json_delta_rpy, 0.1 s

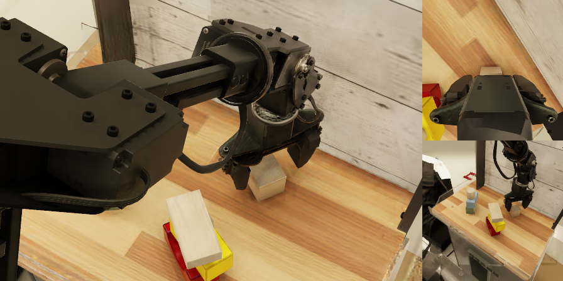R 347 -32 40, 2 0 -100, 80 -60 2, 52. Camera 17 -154 612, 48 27 -84, 49 -87 0

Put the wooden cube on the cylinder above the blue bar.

{"arm": {"position": {"x": 0.5, "y": -0.2, "z": -2.7}}}
